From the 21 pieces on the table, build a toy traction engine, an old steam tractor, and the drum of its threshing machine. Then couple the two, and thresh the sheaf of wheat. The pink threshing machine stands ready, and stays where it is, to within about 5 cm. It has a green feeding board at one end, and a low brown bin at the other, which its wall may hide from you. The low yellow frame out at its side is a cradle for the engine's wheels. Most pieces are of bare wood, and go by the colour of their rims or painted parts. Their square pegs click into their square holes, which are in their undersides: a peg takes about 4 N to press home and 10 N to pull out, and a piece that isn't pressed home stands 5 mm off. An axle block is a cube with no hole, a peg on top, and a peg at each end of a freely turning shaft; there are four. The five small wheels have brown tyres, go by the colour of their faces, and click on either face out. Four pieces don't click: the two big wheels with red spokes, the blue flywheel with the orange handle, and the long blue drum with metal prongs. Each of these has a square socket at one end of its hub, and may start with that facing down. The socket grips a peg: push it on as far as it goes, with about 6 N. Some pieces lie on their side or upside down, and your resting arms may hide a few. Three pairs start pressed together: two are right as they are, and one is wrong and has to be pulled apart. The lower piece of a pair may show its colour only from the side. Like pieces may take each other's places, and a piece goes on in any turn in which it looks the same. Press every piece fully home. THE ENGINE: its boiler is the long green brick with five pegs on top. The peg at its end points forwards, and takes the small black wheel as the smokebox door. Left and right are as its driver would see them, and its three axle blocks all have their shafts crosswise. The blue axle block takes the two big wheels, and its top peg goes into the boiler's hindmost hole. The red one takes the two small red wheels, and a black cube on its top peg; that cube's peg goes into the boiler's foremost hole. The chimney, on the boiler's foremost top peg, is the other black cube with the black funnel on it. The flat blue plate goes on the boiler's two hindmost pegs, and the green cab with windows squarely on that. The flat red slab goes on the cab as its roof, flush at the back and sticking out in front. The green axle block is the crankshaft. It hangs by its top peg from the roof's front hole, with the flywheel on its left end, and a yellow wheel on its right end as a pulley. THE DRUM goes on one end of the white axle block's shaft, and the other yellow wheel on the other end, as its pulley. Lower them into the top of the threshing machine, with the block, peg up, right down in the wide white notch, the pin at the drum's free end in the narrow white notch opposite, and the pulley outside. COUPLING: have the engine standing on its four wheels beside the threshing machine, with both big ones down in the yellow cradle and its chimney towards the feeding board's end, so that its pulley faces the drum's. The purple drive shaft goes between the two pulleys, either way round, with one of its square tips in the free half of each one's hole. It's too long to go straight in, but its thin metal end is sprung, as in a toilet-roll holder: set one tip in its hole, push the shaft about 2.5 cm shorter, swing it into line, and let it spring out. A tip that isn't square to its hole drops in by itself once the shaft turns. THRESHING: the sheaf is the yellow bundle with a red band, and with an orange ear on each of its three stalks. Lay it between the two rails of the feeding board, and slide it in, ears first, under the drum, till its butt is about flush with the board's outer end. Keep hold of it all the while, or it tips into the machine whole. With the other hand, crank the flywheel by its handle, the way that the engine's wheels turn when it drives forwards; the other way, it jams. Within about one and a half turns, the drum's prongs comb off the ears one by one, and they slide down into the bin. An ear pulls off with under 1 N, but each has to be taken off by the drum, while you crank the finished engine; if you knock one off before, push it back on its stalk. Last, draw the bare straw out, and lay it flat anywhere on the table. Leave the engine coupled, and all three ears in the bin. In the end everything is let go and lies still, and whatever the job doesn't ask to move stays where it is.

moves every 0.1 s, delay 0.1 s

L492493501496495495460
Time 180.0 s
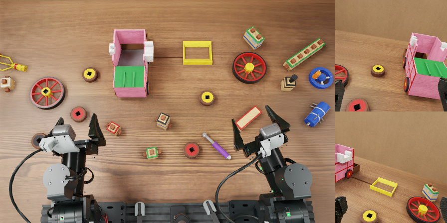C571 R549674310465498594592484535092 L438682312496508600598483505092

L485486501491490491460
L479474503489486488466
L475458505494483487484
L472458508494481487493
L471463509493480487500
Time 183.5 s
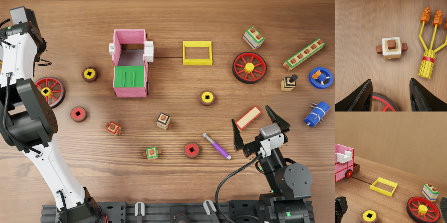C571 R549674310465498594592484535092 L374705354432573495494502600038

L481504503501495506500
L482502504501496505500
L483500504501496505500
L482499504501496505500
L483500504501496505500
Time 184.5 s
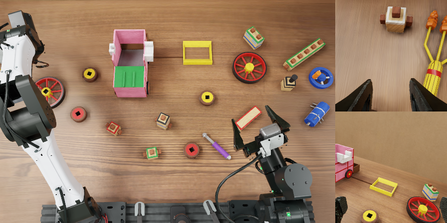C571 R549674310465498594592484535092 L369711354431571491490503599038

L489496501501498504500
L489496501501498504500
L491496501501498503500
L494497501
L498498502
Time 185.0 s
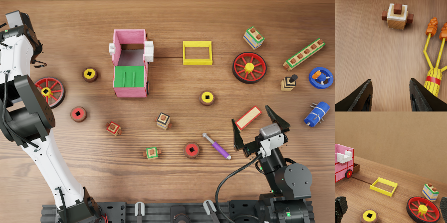C571 R549674310465498594592484535092 L367710354429570490488502599038

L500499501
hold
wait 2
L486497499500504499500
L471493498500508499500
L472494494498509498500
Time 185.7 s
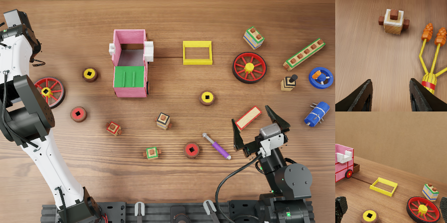C571 R548674310465498594592484535092 L364709356427568493488498599038

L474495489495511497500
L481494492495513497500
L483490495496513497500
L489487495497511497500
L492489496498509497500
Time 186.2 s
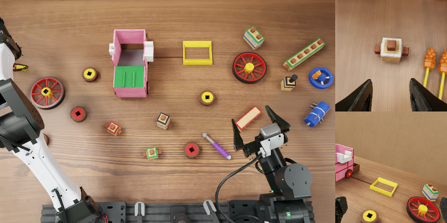C571 R548674310465498594592484535092 L350710354427568496496501600038

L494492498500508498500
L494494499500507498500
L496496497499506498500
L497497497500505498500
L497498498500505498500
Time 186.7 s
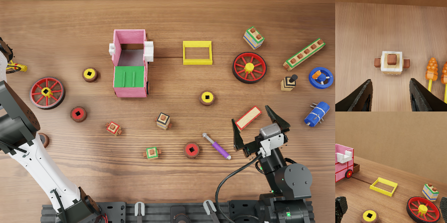C571 R548674310465498594592484535092 L345709353426567499500501600038

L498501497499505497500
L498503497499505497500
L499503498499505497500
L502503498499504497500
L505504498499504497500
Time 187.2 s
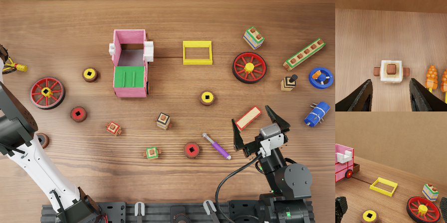C571 R548674310465498594592484535092 L342709353426567501502501600038

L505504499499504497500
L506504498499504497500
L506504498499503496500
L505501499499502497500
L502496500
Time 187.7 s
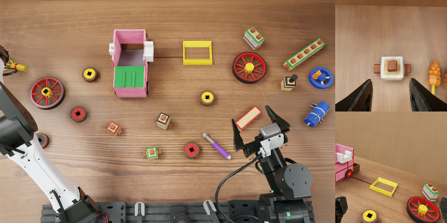C571 R548674310465498594592484535092 L343711353427569502504502600038

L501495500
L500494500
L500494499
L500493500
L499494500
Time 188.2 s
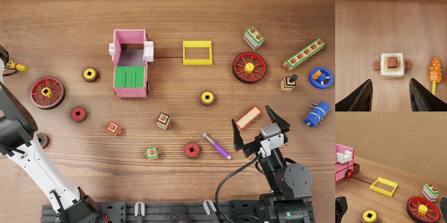C571 R548674310465498594592484535092 L344711353428570502505502600038

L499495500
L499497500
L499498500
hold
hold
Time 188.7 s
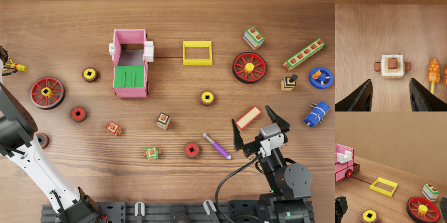C571 R548674310465498594592484535092 L343710353428569502505502600038

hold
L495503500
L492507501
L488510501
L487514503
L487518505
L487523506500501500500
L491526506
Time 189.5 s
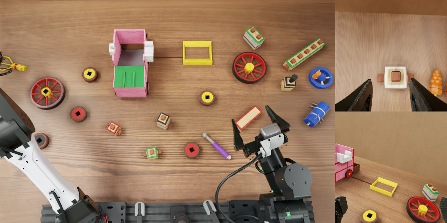C571 R548674310465498594592484535092 L339709352426568503503499600038

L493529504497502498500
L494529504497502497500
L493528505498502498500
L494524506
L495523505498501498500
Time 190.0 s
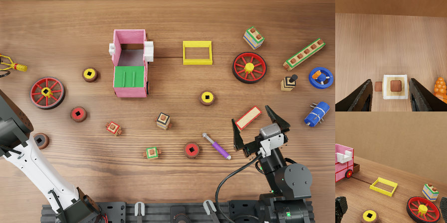C571 R548674310465498594592484535092 L336712352426567503504499600038

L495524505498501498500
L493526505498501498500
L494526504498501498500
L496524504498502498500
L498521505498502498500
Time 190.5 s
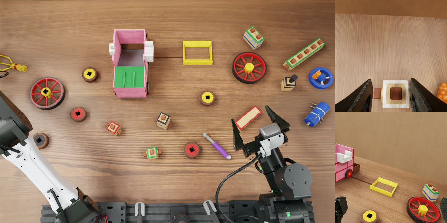C571 R548674310465498594592484535092 L334714352426567503503500600038

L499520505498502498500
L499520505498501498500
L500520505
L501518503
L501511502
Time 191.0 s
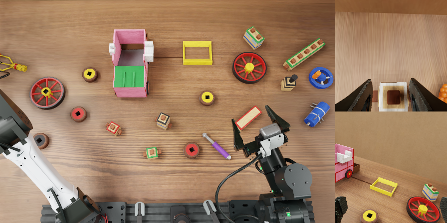C571 R548674310465498594592484535092 L333717353427568503504501600038

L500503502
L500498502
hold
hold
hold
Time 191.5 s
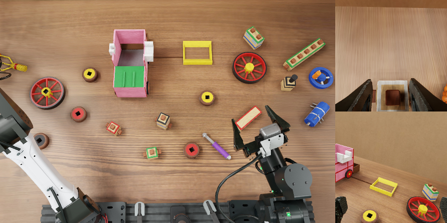C571 R548674310465498594592484535092 L333719353427569502505501600038

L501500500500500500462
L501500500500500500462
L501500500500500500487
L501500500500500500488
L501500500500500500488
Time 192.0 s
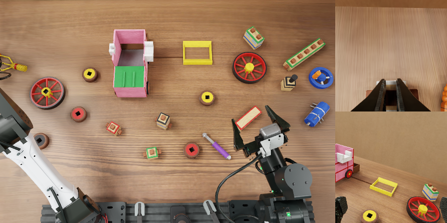C571 R548674310465498594592484535092 L333719353427569502505501600012

L501500500500500500488
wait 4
R498500503492500500484 L501490500
R496500506484500500484 L501481501
R495495508481500500492 L500466501
R496485509485501500500 L498451503503500502490
R498485509489502500500 L496447504505500503490
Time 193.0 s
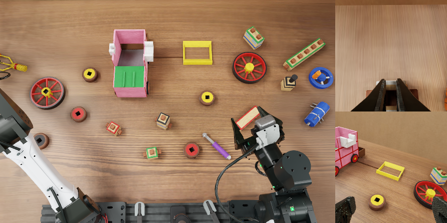C571 R547678311463518591591490539076 L334717352429571500505505600012

R497489512487502500500 L496454504505500504490
R496491514484503499500 L497462505506500504490
R494493518481503498500 L498469504505500503490
R493493520482503498500 L498473502504500503490
R492496523482503497500 L498474503504500503490
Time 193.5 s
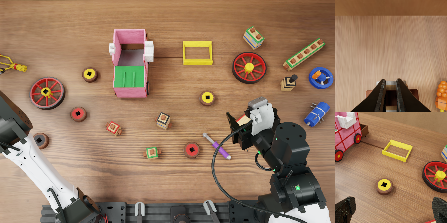C571 R544680315464544582591498541076 L334712352429571500505505600012

R491498524482503496500 L498474503504500503490
R490502525482503495500 L498476503504500503490
R489504525483503495500 L498482502503500502490
R489509526483503494500 L499492501
R488510527484503493500 L500501499
